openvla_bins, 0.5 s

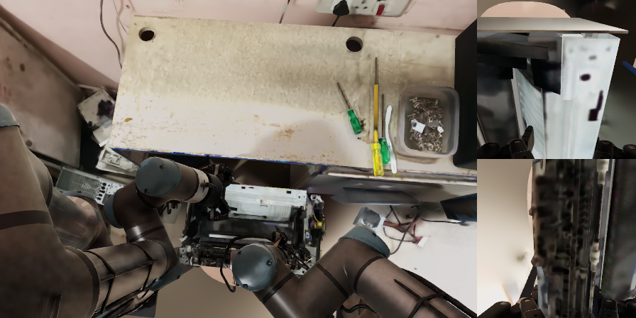R 113 259 845, 29 25 92, 9 -97 24, 58. L -13 101 897, 48 22 85, 10 -98 20, 62. Camera 893, -2 -21 -98

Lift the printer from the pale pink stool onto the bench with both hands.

124 122 86 127 126 124 51 121 124 86 128 128 123 61
